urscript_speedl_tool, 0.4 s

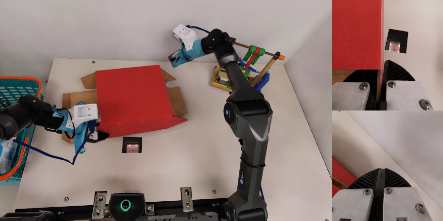R 89 612 579, -50 77 39, 61 0 79, 0. L -142 647 253, 63 77 9, 18 -3 -98, 4. Camera 711, 9 88 47, 99 -10 0

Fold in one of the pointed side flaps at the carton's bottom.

speedl(in_tool([-0.001, -0.001, 0.001, 0.00, 0.00, 0.00]), a=5) # right
rq_move(255) # right
speedl(in_tool([-0.001, -0.001, 0.001, 0.00, 0.00, 0.00]), a=5) # left
rq_move(255) # left
